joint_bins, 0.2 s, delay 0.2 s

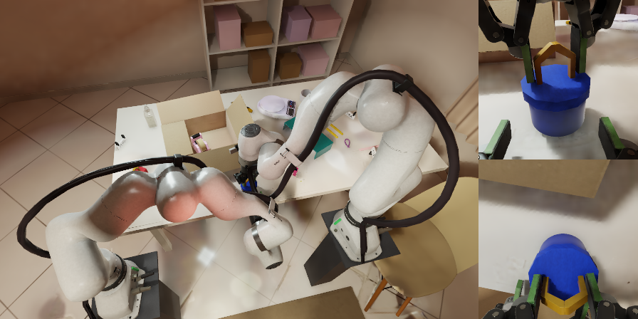R joints 17 13 36 -142 -15 152 51, 278 -96 73, 0 0 -100, 28 -96 0, 45. L joints -66 59 -29 -102 103 79 -152, 234 -95 26, 98 1 -17, 0 -100 -1, 86. Camera -306 84 1084, 57 -13 -81, -23 -97 0

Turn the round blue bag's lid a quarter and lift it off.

128 128 128 128 128 128 128 15 128 128 128 128 128 128 128 255
